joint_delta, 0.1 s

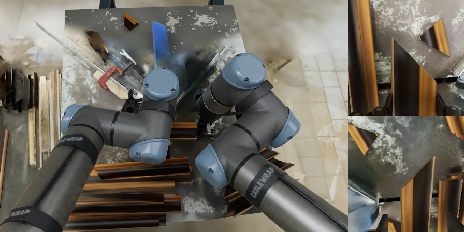R joints -54 -89 -117 -56 99 130, 438 -70 183, 1 21 -98, -100 5 0, 78. L joints -104 -98 -115 -58 90 -102, 441 33 125, 0 1 -100, 100 -5 0, 56. Camera 171 52 939, 36 -8 -93, -8 -100 5

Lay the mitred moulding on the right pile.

R505488486527499506501 L501501499501500501459
